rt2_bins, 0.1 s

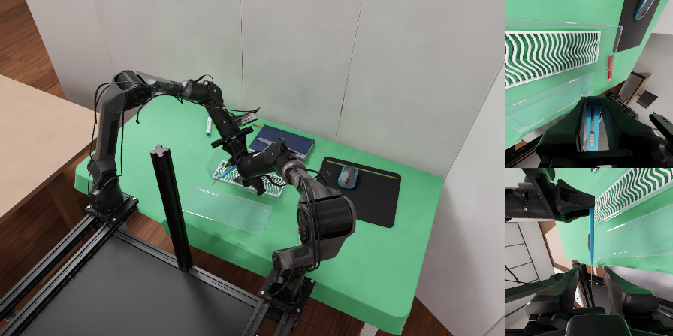R 158 -49 215, 16 70 -69, -20 -67 -72, 41. L 286 -5 142, -21 -63 -75, 14 -78 62, 23. Camera -523 -464 1054, 62 32 -72, 46 -89 0

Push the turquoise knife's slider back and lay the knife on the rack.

0 128 128 128 128 128 128 154 129 129 128 128 128 128 228
